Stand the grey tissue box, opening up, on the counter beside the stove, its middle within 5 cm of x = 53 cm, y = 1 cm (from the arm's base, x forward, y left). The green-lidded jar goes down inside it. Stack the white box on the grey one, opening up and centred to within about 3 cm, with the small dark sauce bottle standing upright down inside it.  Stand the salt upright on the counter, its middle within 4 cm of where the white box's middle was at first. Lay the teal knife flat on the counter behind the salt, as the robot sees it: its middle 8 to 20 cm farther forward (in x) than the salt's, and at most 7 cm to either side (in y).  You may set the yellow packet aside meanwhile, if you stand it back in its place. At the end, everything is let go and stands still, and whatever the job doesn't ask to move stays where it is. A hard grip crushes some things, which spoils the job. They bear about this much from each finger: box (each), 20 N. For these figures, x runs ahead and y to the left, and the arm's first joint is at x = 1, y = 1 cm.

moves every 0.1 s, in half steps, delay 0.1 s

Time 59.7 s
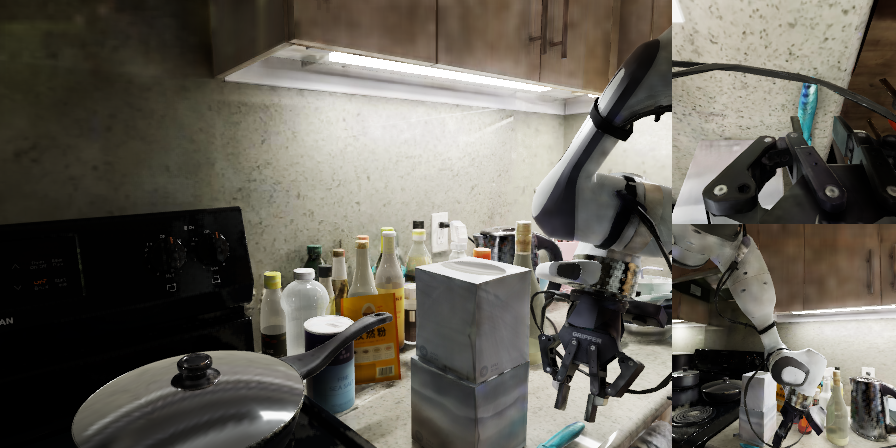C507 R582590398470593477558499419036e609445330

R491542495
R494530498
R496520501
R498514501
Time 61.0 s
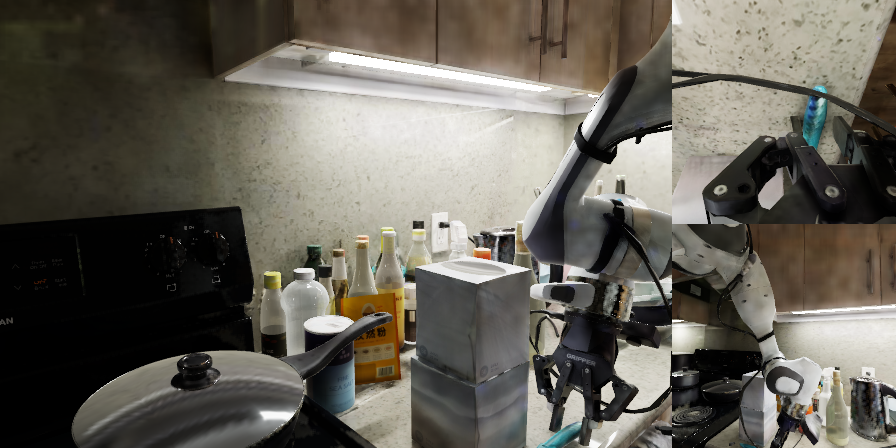C507 R580597397471593478559499419036e606447334

R504498499
hold
hold
hold
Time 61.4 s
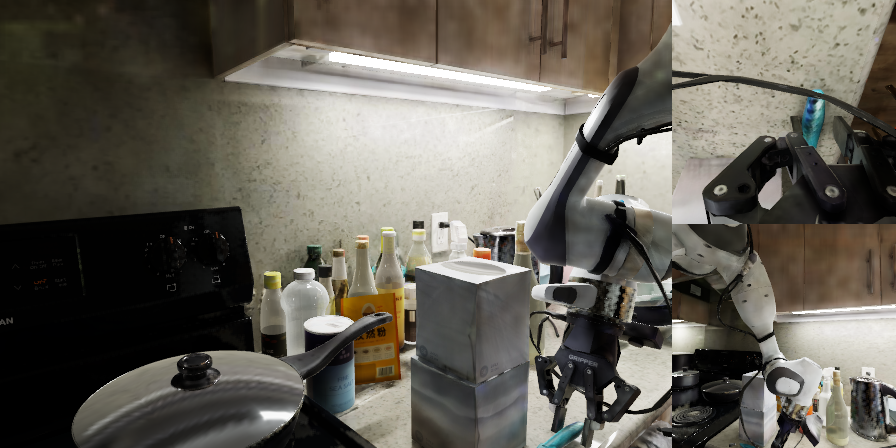C507 R580598397471593479559500419036e606447334

hold
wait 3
R500498500500502500464
R500498500500502500464
R500498500500502500466
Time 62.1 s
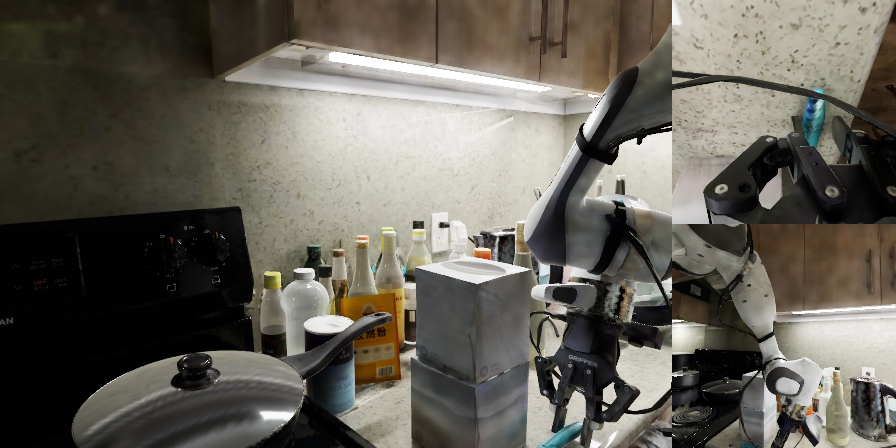C507 R580598397471593479559500419029e606447334

R501498498500502500476
R501498498500502500482
R501498498500502500482
R501498498500502500482
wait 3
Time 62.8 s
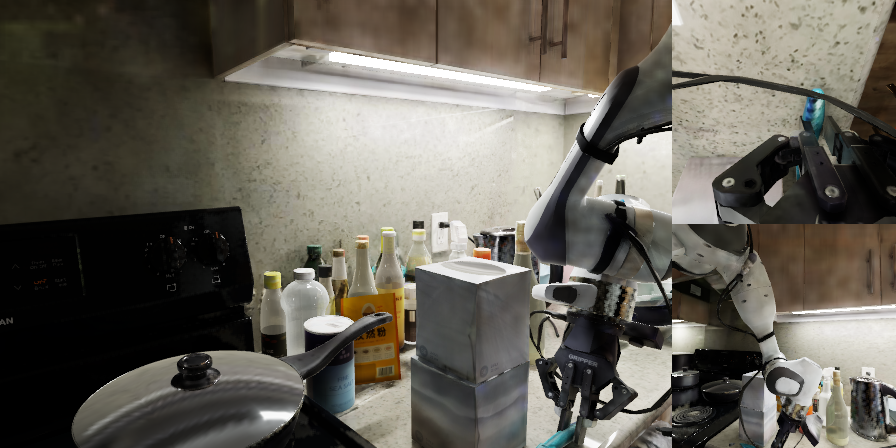C507 R580598397471593479558500419018e606447334

hold
R507484506
R512468510
R534446520
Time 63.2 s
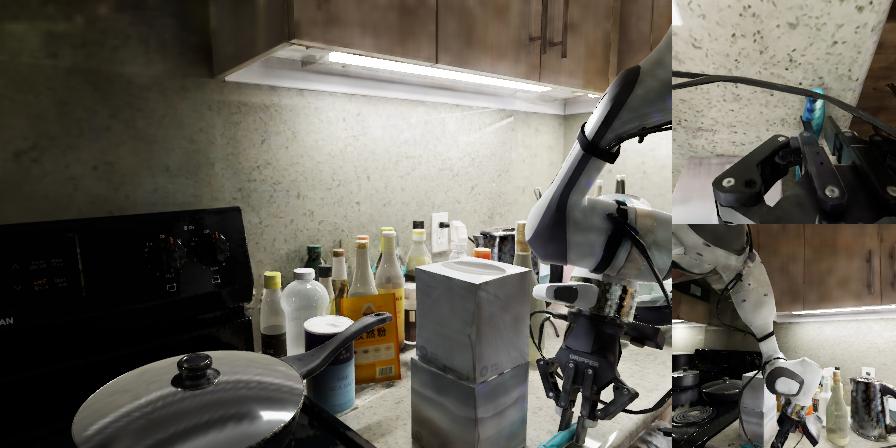C507 R580597397471593479558500418018e607447333

R557428527
R585422538497500497490
R602422549495500494490
R602436555496504493490
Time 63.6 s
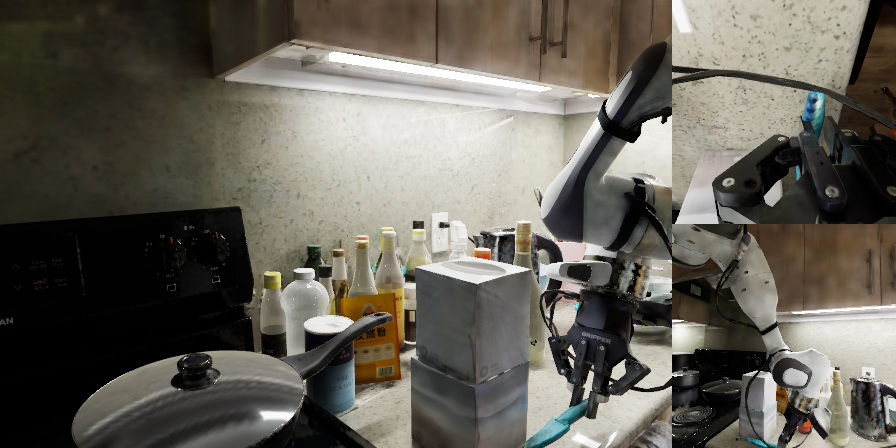C507 R588589401470594481557502418018e611444330

R594450557496508493490
R574468551497534489490
R560482549498558485490
R547490545500576485490
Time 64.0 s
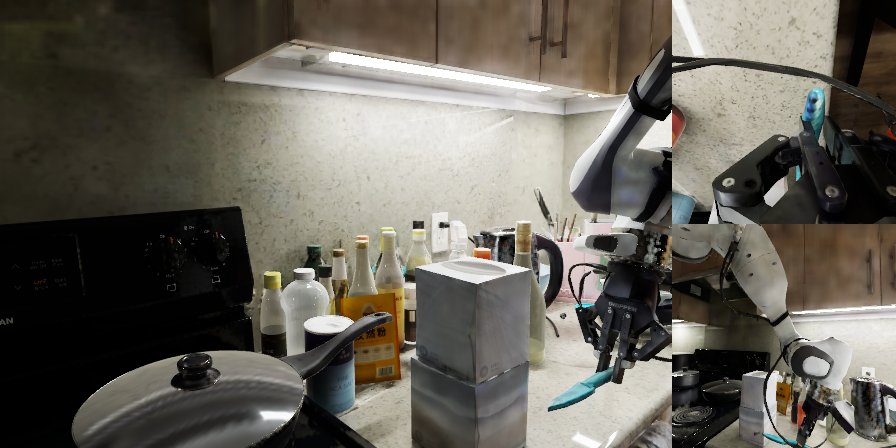C507 R601581409471594485547501412018e615443327

R539492545502586486490
R530496540505592491490
R522496538507596496490
R513500539508596502490
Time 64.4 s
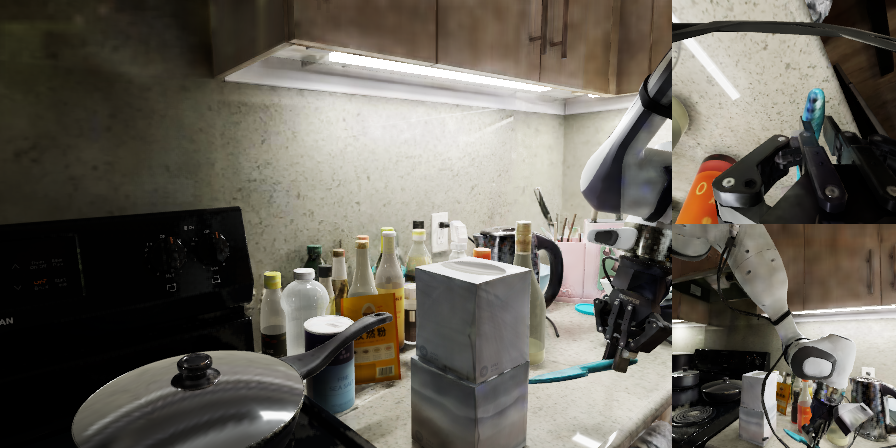C507 R608581417473596500505501400018e615442326

R506502542509596505490
R492508548509594511490
R480514554509592513490
R455530568505562512490
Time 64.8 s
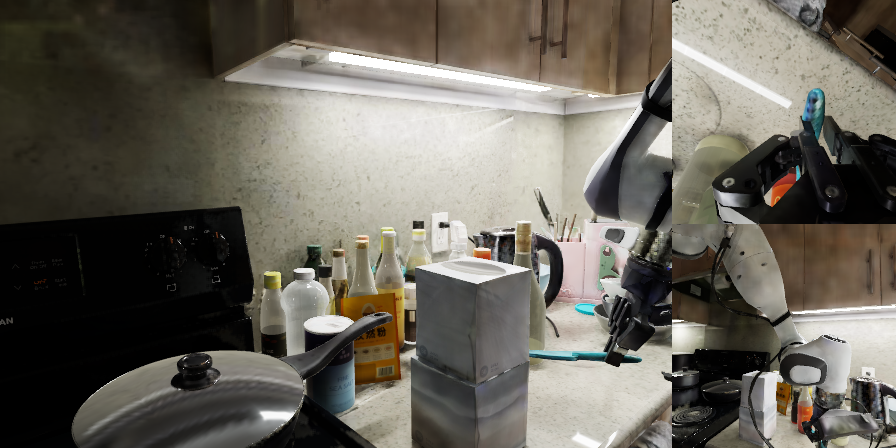C507 R609581423474595519456506410018e615442326

R438546584500534506490
R425560592499514502490
R417568603
R422568594
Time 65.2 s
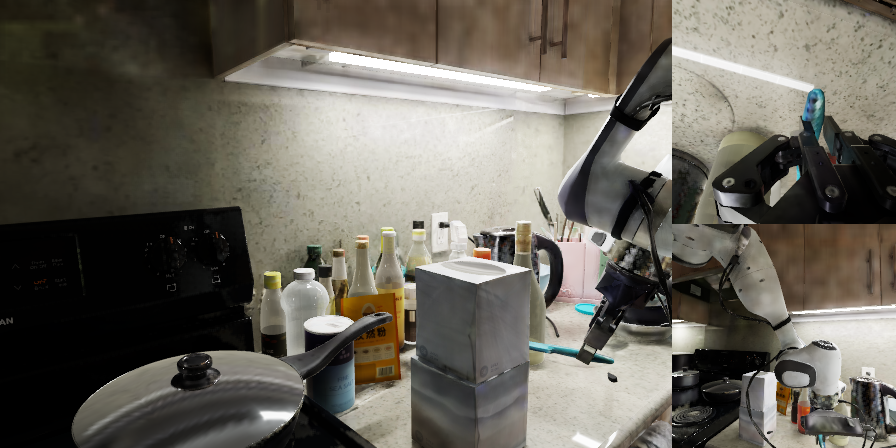C507 R600584432473593526439504421018e610446332

R429566583499500498490
R447560568
R461554555
R477546543
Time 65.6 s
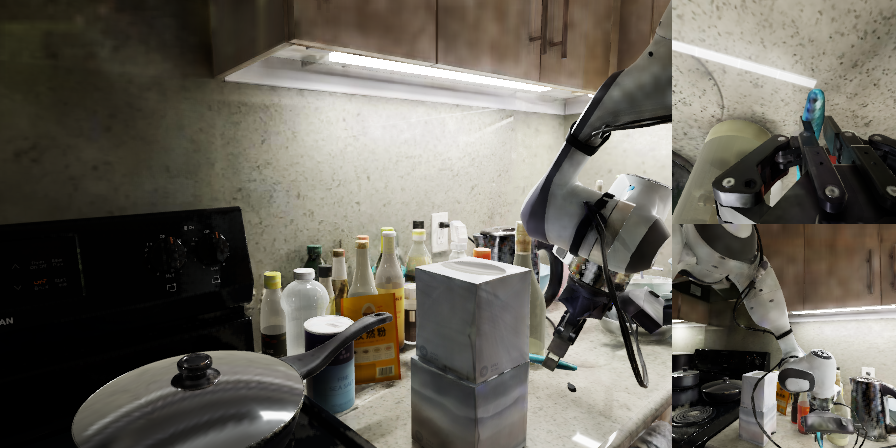C507 R592590438474593525439504421018e606451340

R484542533
R488534526
R489530524
R491524522
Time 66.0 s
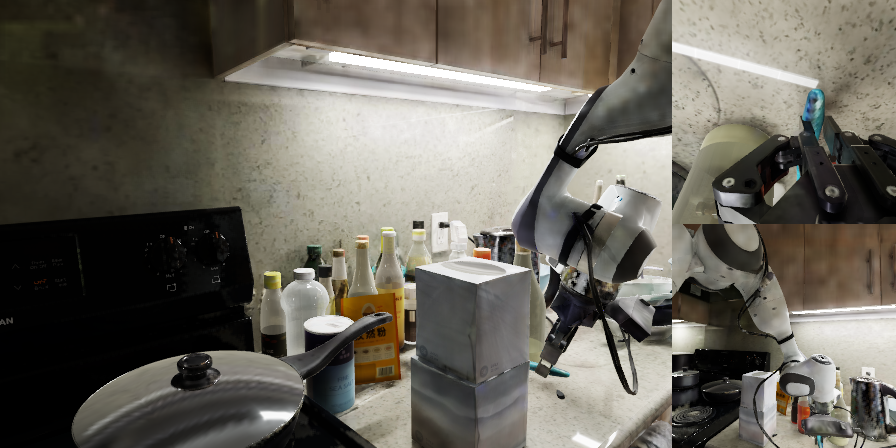C507 R591594440474593525438504422018e605454344

R491520522
R491518522
R492518521
R492518521
R492518521
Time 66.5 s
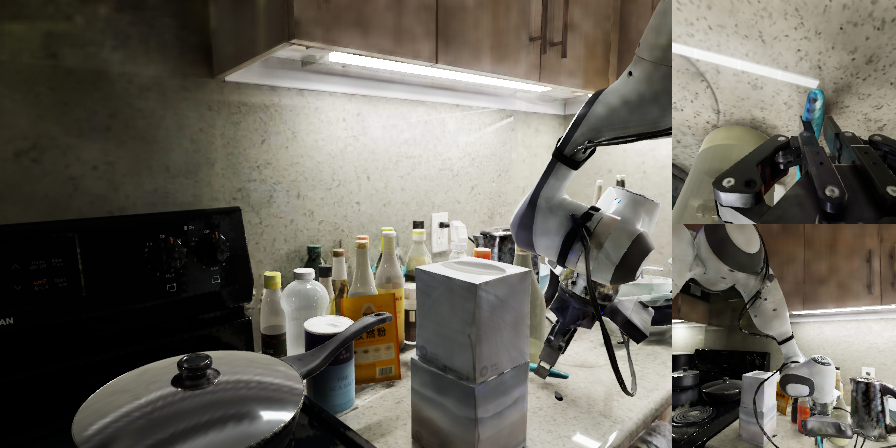C507 R591595441474593525437504422018e604454345

R494518519
R496514513
R500508508
hold
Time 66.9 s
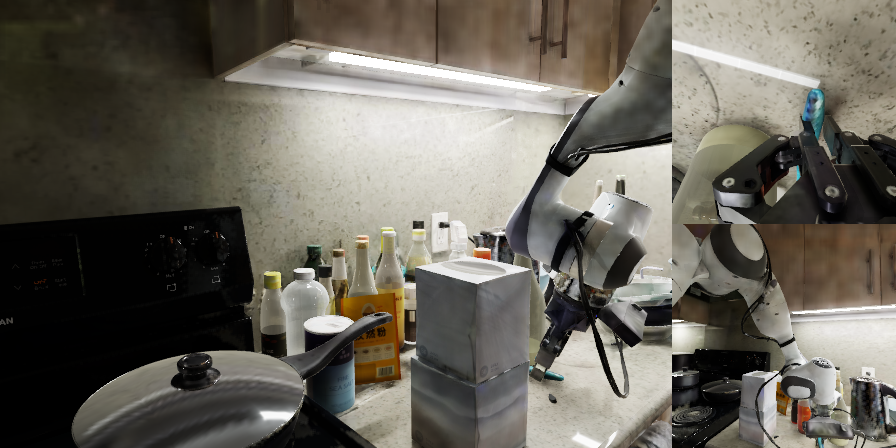C507 R590597443475593525439504421018e604456347

hold
R501496496
R499496496
R499496496
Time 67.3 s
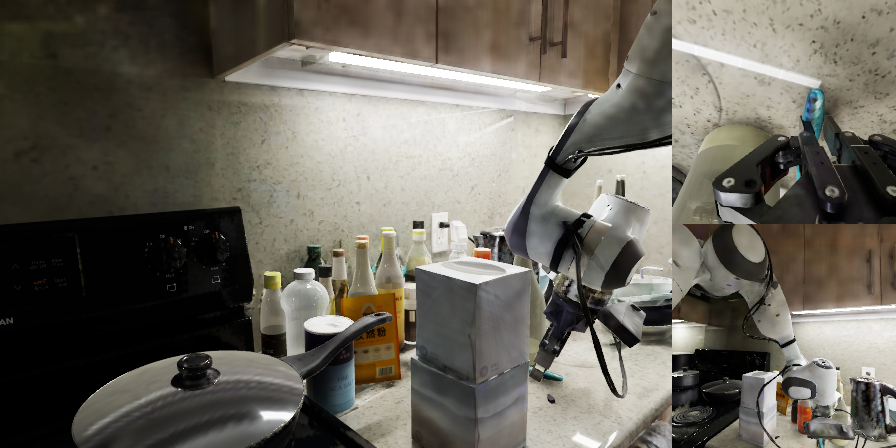C507 R590597444475593525439505421018e603457348

R499496496
R499496496
R499496496
R499496496
R499496496
R499496496
R499496496
R501496496
R501496496
R501496496
R501498496
R501498496
R501500496
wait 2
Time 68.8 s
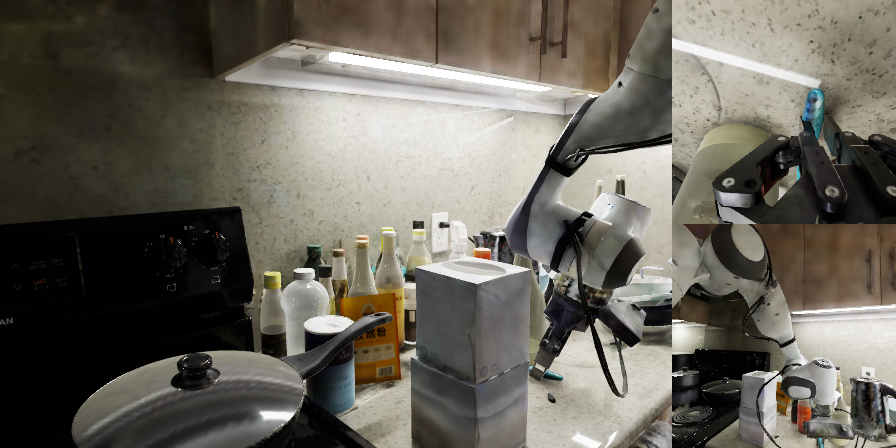C507 R590597443475593525439505421018e604456347

hold
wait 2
R498500499500500500514
R498500499500500500512
R498500499500500500512
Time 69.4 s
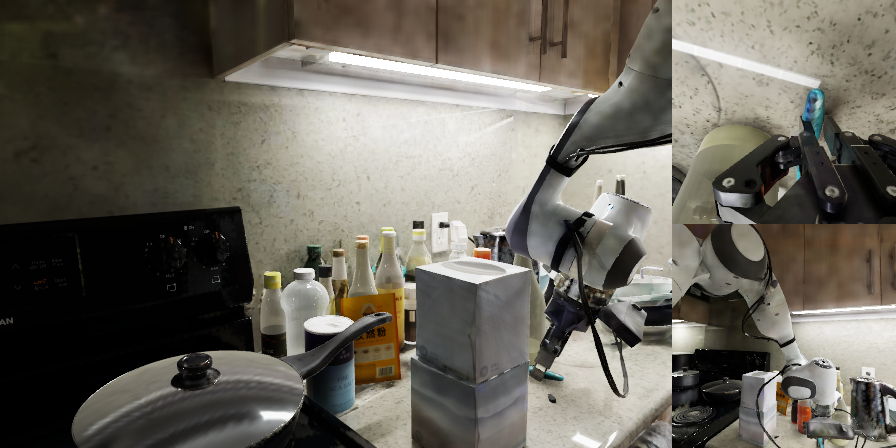C507 R590597443475593525439505421025e604456347

R498500499500500500505
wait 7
R502484501
R500466500
R497442491
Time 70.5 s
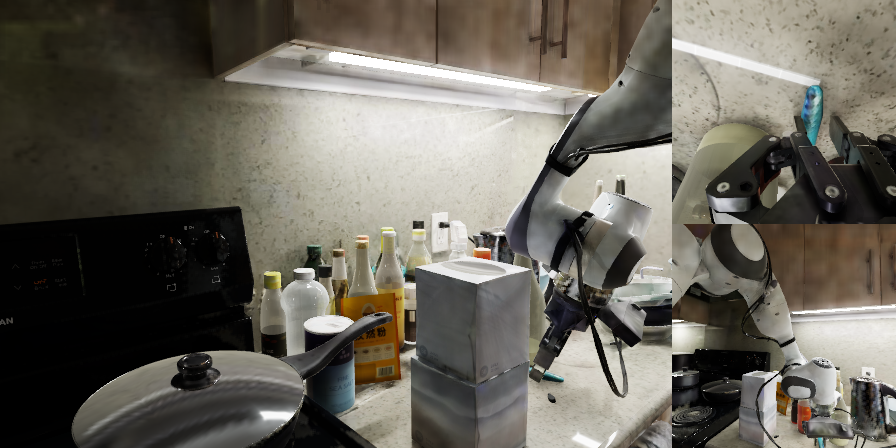C507 R590596443474593525439505421030e604456346

R493426481
R482394461498500501522
R473370444496500501522
R460346430496500501520
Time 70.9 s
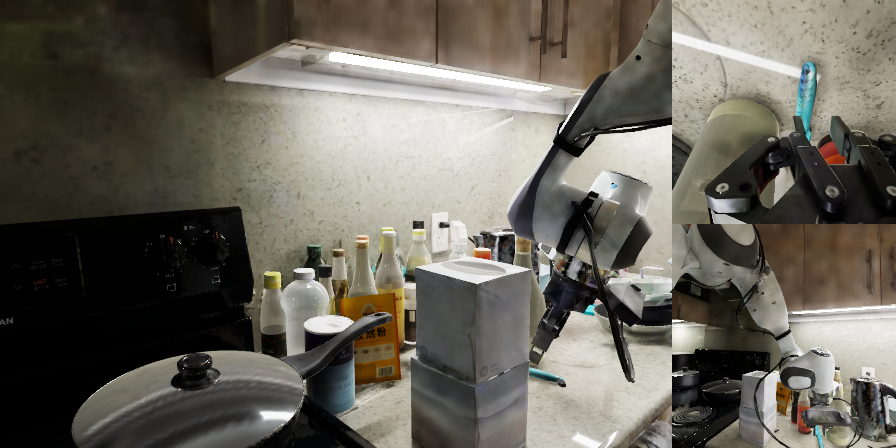C507 R588586443474593526439506421037e605451339

R452332421498500501511
R440328420
R434330422
R417342436
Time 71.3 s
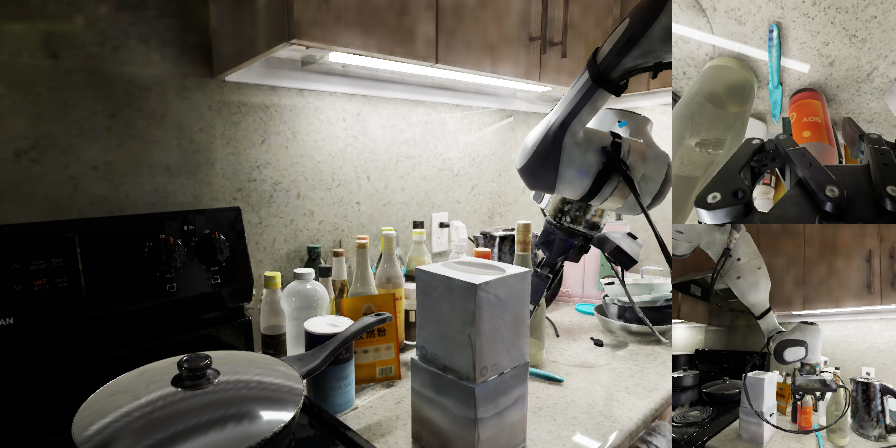C507 R578558433474593526440505420052e612441319

R404354453
R389384481491506495500
R378410510486510490500
R385448549480514484500
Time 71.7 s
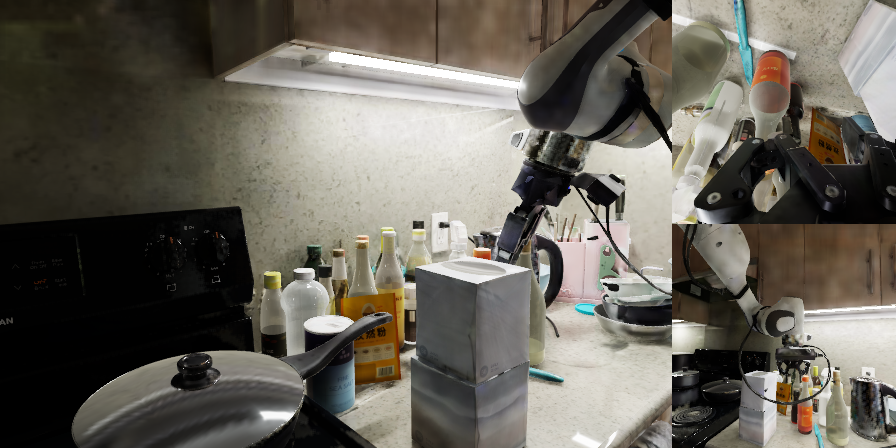C507 R565539427474593525439504420052e616437307

R393480581475516480500
R419526610472518475500
R438562630471520472500
R459594625473520473500
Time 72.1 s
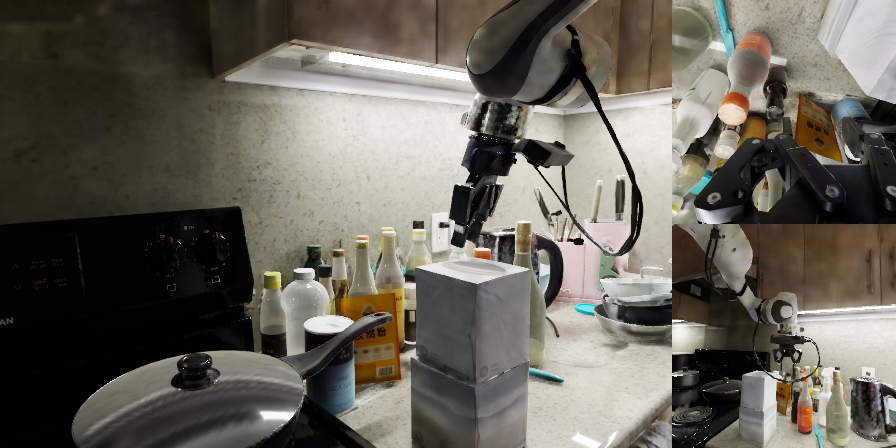C507 R551533431482597516435500424052e610440315

R470610614476518474500
R482606589483514478500
R490592568487510481500
R496566549492508485500
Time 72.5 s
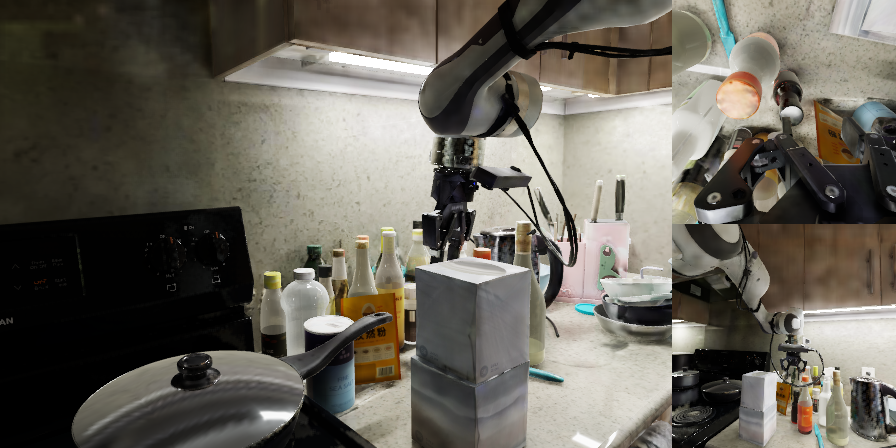C507 R546547443491600505429498429052e600448333

R500546535497506489500
R502526528498504491500
R504516522500504494500
R504510522500502494500
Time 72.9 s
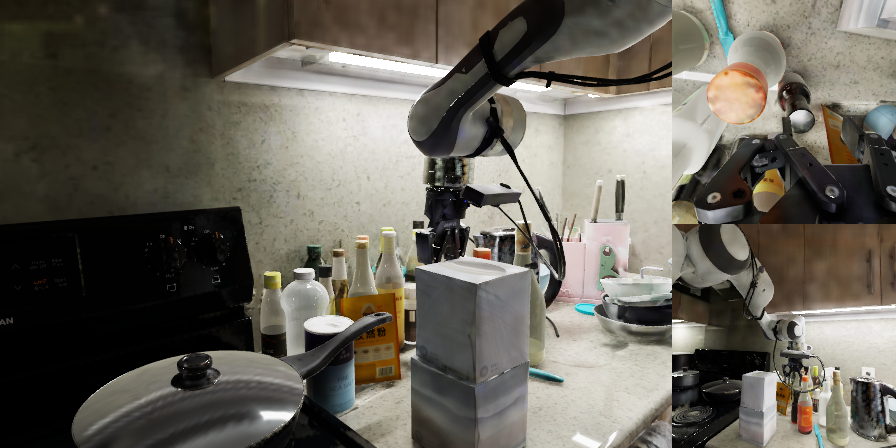C507 R546553445494600503428498430052e596452338

R503510520500502494500
R503512518500502494500
R503512518500502494500
R504512516500502494500
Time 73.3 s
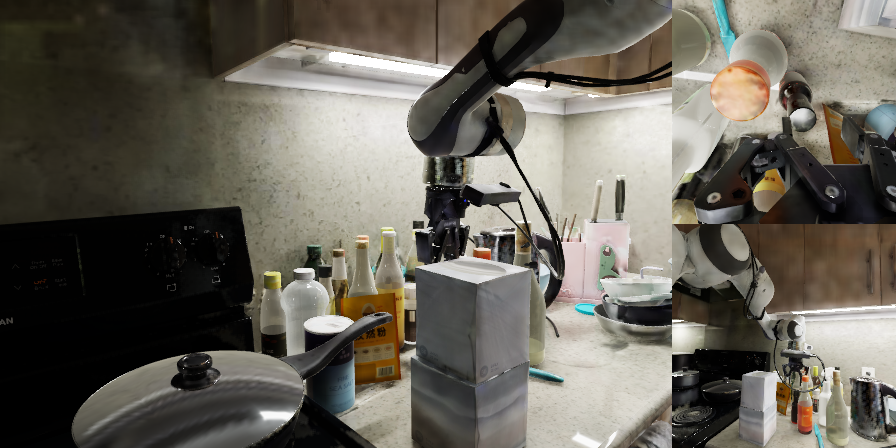C507 R546553446495600503428498431052e596452339

R500510513
R498506508
R495502503
hold
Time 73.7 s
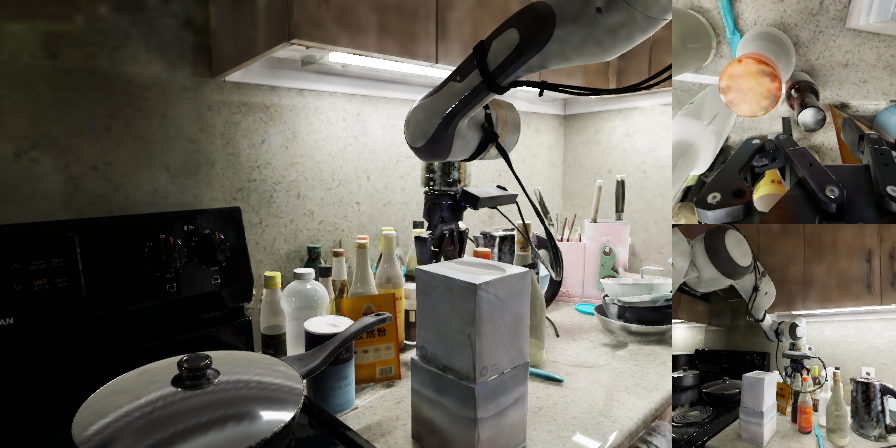C507 R546555448497600503427500431052e595454341

R499496498
R503496497
R503498497
R503498497
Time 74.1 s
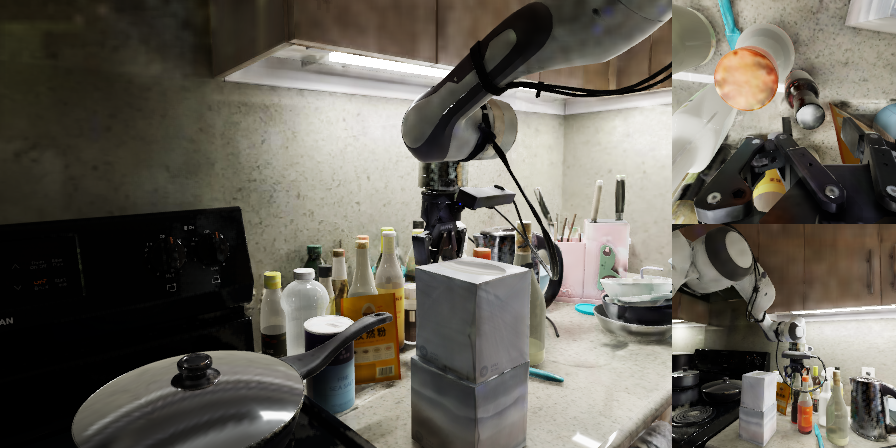C507 R546554448497600503427500431052e594454341

R502498494
R502498494
R502498494
R502498494
R502498494
R502498494
R502498494
R502498494
R502500494
R501500496
hold
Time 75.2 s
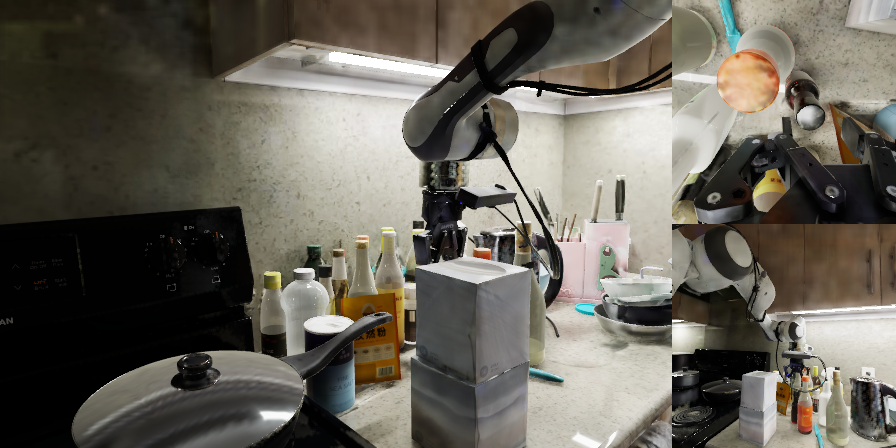C507 R546554448497600503427500431052e595454340

hold
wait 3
R498522501
R495544503
R494552505
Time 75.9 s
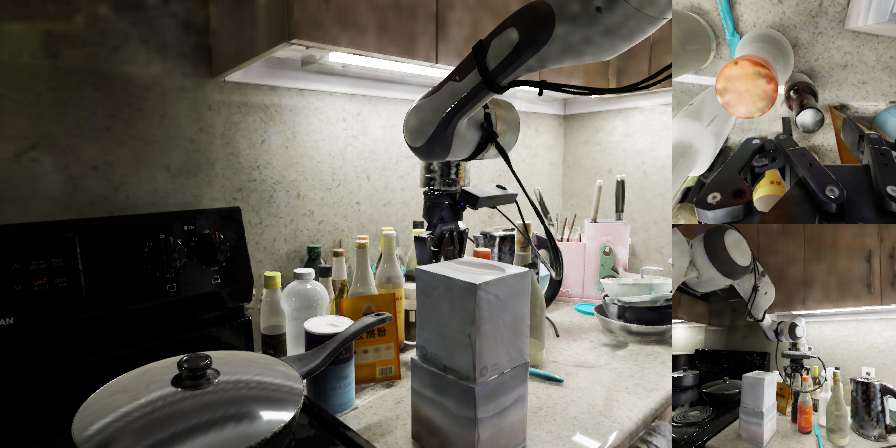C507 R547555447497600502427500431052e595454340

R491556508
R490550512
R490542514
R489532516
